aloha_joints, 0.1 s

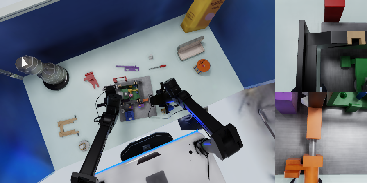R joints 10 101 58 -30 -24 -66, 337 -172 25, 18 44 -88, 97 -20 10, 22. L joints -33 116 84 -24 -12 -19, 437 46 60, 54 -13 -83, -21 -98 1, 22. Camera 284 -35 968, 14 -6 -99, -37 -93 0
[-0.583, 2.023, 1.459, -0.423, -0.217, -0.336, 0.25, 0.183, 1.759, 1.004, -0.528, -0.426, -1.158, 0.26]

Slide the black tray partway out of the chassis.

[-0.583, 2.023, 1.459, -0.423, -0.217, -0.336, 0.24, 0.157, 1.714, 1.019, -0.587, -0.425, -1.183, 0.26]
